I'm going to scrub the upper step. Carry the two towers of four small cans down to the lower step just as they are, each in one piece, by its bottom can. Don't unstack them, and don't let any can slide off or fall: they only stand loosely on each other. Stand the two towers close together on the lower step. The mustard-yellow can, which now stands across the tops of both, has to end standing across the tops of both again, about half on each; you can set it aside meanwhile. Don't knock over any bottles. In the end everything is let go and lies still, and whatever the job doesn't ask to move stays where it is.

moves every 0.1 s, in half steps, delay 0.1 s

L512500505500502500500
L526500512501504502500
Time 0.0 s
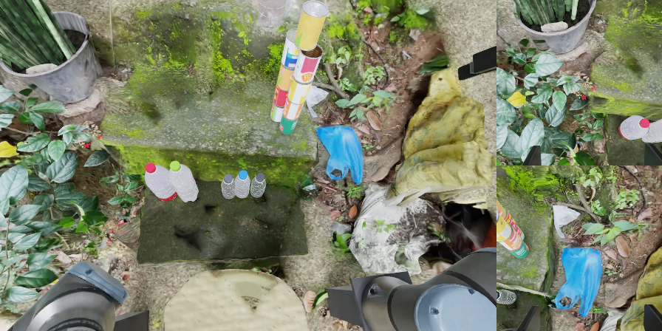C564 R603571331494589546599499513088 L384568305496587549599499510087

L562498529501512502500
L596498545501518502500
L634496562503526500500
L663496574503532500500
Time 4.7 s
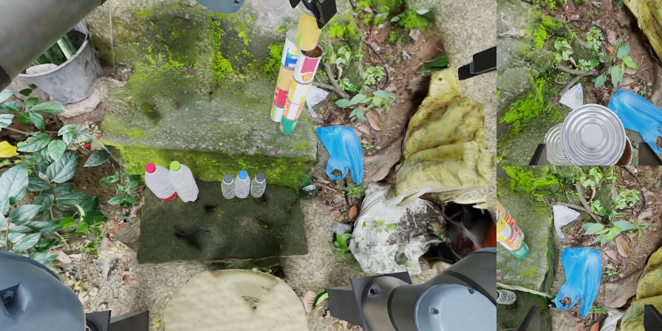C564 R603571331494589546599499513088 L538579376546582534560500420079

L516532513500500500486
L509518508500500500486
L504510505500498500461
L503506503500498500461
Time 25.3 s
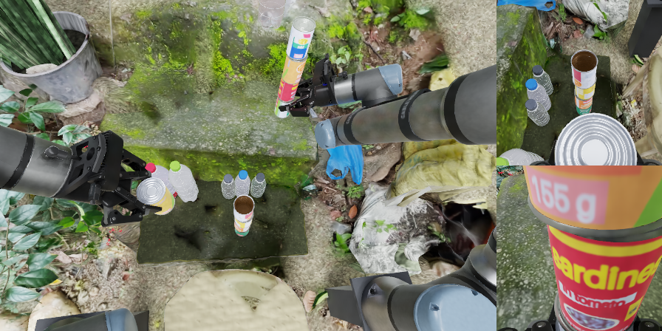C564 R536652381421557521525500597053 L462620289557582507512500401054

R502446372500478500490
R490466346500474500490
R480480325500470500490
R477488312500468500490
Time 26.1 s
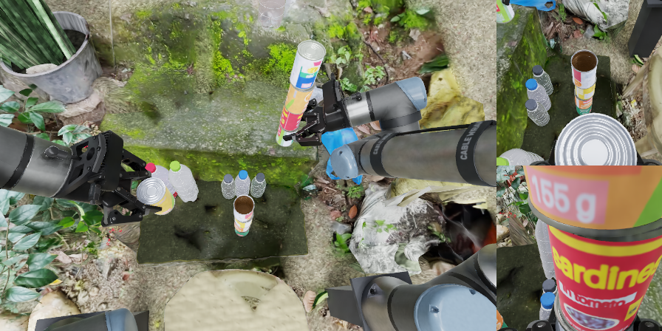C564 R533644345418558503504500600053 L462620289557582507512500401054

R473530308501466502490
R474548315501468502490
R474578333501474502490
R475602350501476502490
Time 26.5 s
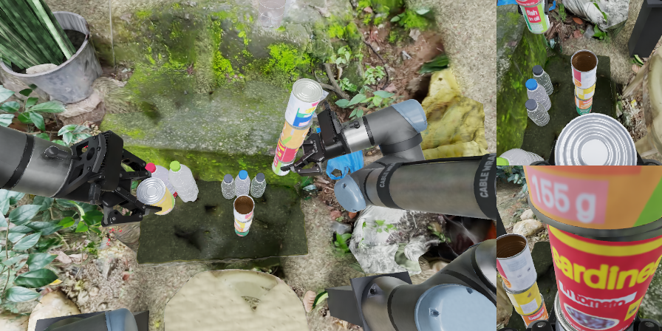C564 R529648322419557492490500599053 L462620289557582507512500401054

R477632378500482500490
R481654401500486500490
R483670425500492500490
R486680444
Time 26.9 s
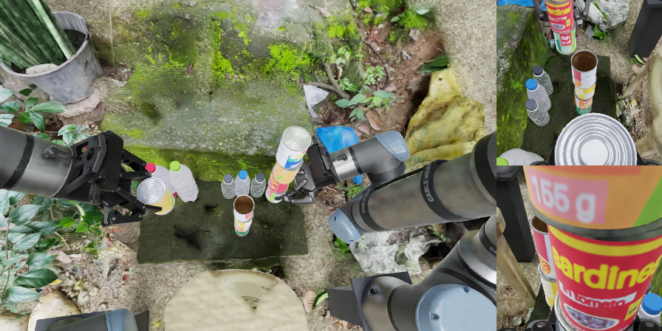C564 R526662307419557485481500598053 L462620289557582507512500401054

R486686456
R487690464
R487690469
R488690471
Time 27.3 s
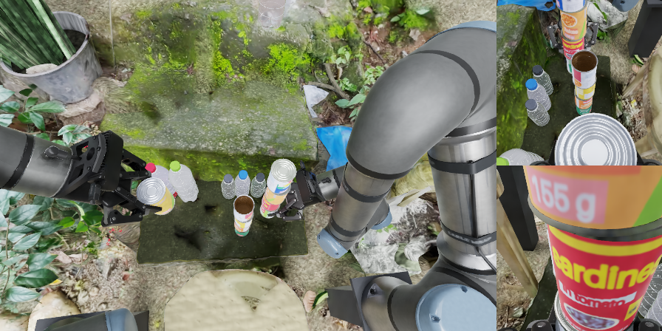C564 R524684301420557484480500598053 L462620289557582507512500401054

R491674474
R491656477
R494622481
R495592485
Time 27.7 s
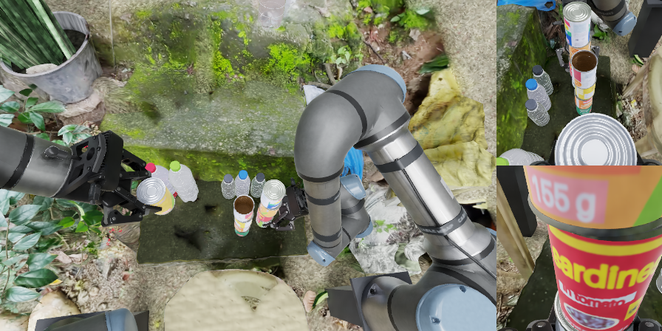C564 R522706298420557484480500598053 L462620289557582507512500401054

R497558490
R498534494
R499518498
R499508498
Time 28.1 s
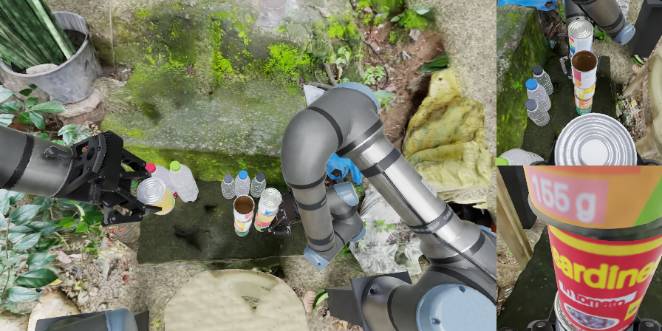C564 R522714297420557484480500598053 L462620289557582507512500401054

hold
hold
hold
hold
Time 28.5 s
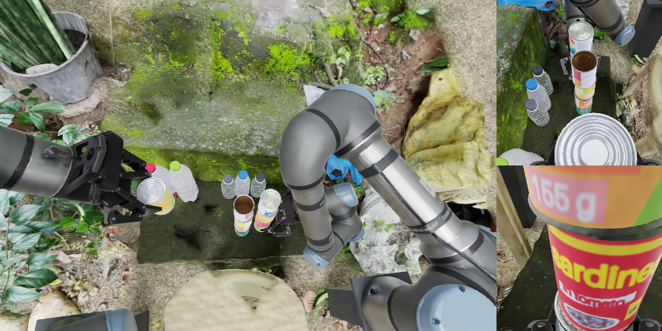C564 R522715297420557484480500598053 L462620289557582507512500401054

hold
R497500500
R493502498
R487508498
R485514497
R487518498
R490516498
R493512498
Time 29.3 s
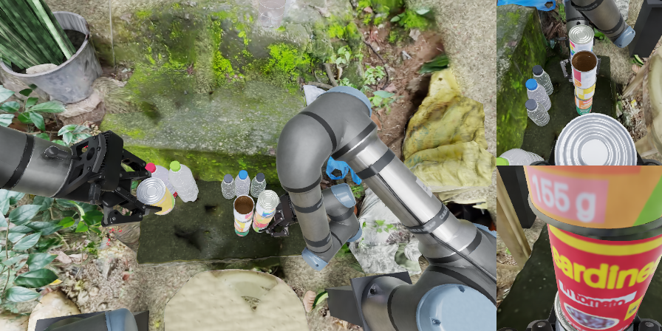C564 R520717297420557484480499598053 L462620289557582507512500401054

R496508498
R497504500500500500527
R500502500500500500527
R500502500500500500527
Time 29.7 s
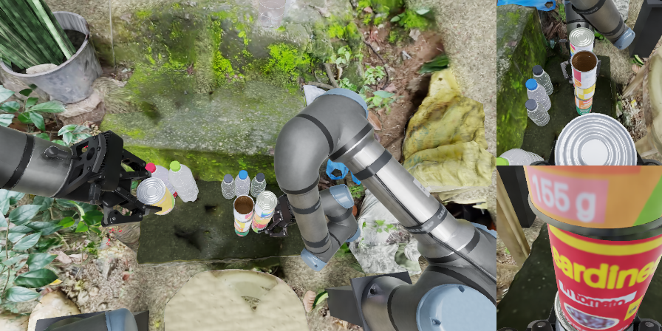C564 R520718296420557484480499598053 L462620289557582507512500401054

R500502500500500500527
R500502500500500500523
R500500500500500500508
hold
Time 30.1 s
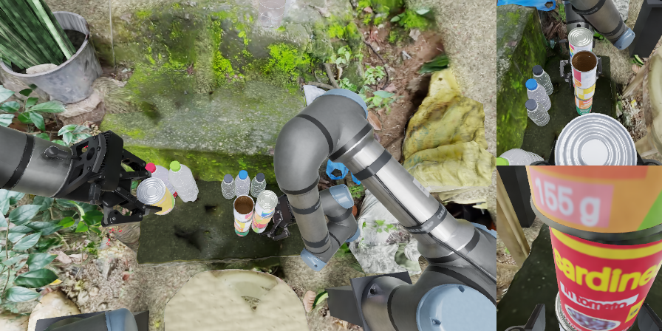C564 R520718296420557484480499598080 L462620289557582507512500401054

hold
R507490502 L513502502
R515482503 L525506505
R538456507 L564512511
R559432513 L601520514
R574412516500500500507 L640526520
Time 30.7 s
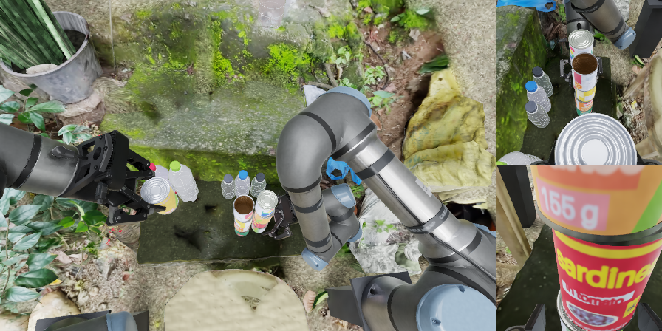C564 R521716297420557484480500598080 L465621290557582507512500401054

R584400518500500500507 L671530522
R575412515500500500508 L690534525
R563426512500500500508 L699536525
R543450508 L695534523
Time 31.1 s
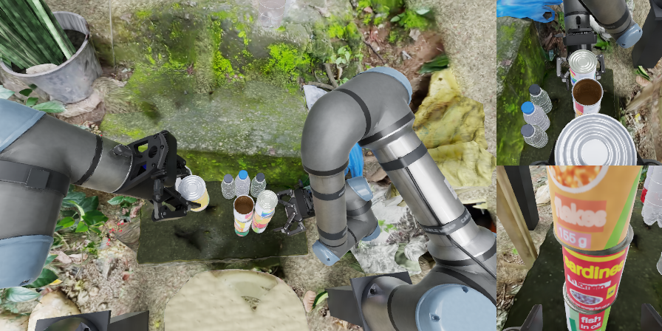C564 R530705299420557484480500598086 L484624293557582507512500401054

R527468504 L688534524
R514482501 L663544519
R508490501 L638556517
R503494500 L598564511
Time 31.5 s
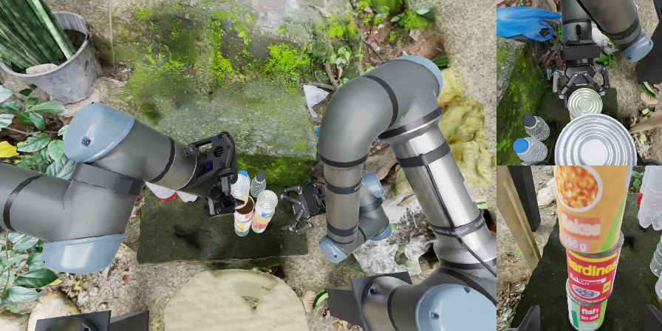C564 R534701299420557484480500598087 L505629296557582507512500401054

L566568507
L539558503
L523548502
L510534499
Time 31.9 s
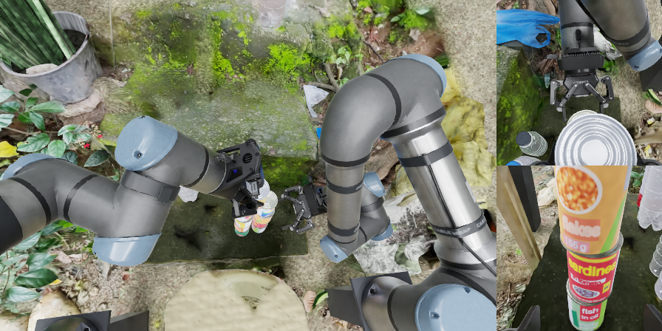C564 R535700300420557484480500598087 L515636297557582507512500401054

L506520500
L503512500500500500525
L502506499500500500525
L502504499500500500525
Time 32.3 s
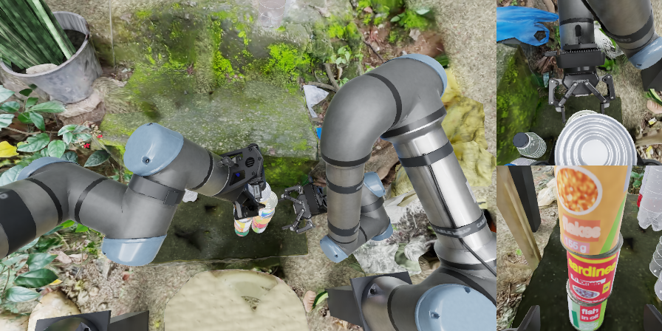C564 R535700300420557484480500598087 L516639297557582507512500401054

L502502499500500500525
L500502500500500500522
L500500500500500500506
hold
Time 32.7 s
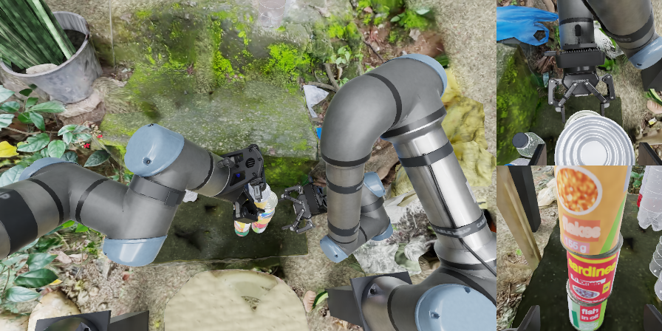C564 R535700300420557484480500598087 L516639297557582507512500401079

hold
L492488499
L483476499
L461442494
L441412492
L424388491500500500507
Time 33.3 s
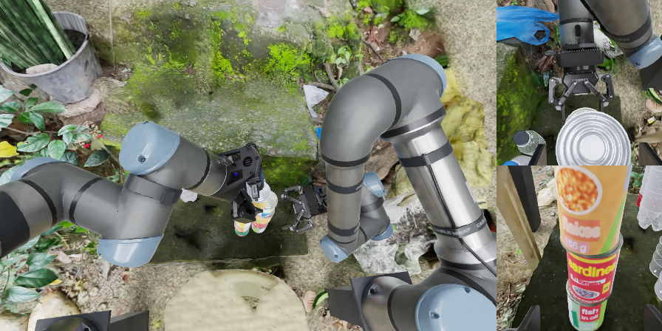C564 R535700300420557484480499598087 L514637296557582507512500401079

L413372490500500500507
L423386492500500500508
L435404492500500500508
L458434494
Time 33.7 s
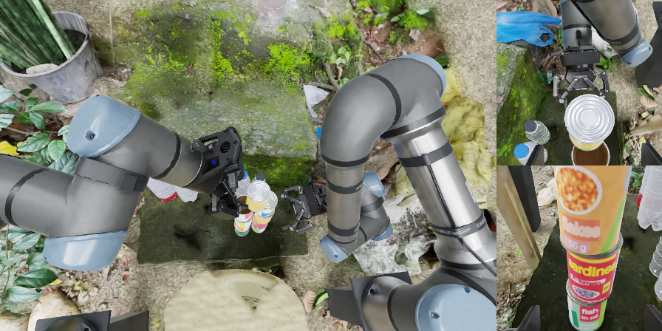C564 R535700300420557484480500598087 L505624295557582507512500401084

L473460496
L486476499
L494488500
L497492500
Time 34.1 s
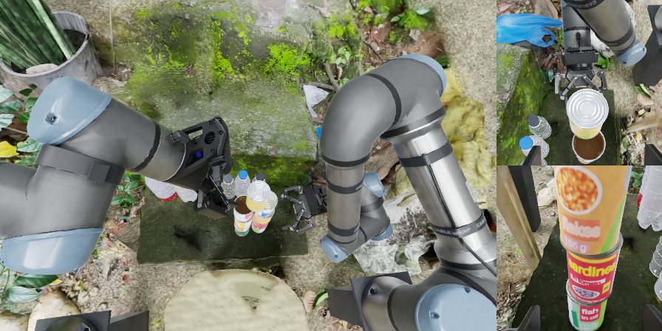C564 R535700300420557484480500598087 L501618295556582507512500401087

L498494501
L500496500
hold
hold
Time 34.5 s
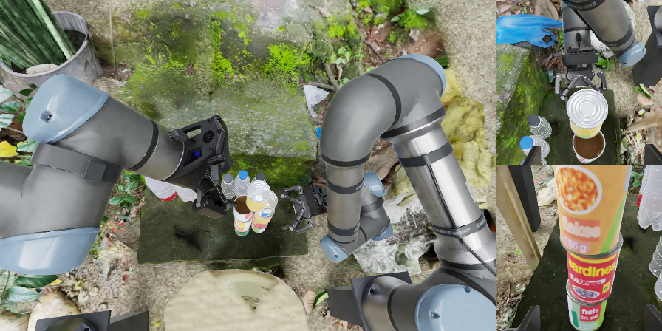C564 R535700300420557484480500598087 L500617295557582507512500401087

hold
hold
hold
hold
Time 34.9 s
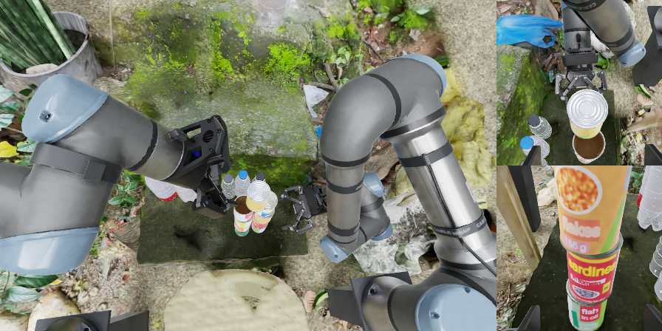C564 R535700300420557484480500598087 L500617295557582507512500401087

hold
hold
hold
hold
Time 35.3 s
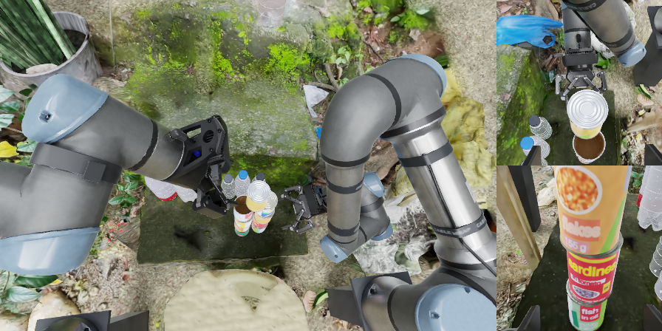C564 R535700300420557484480500598087 L501617295557582507512500401087

hold
hold
hold
hold
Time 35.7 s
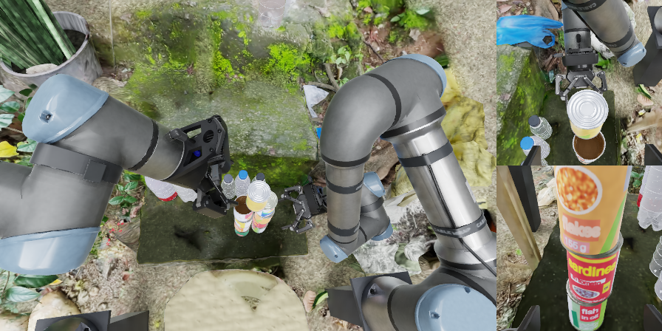C564 R535700300420557484480500598087 L501617295557582507512500401087

done
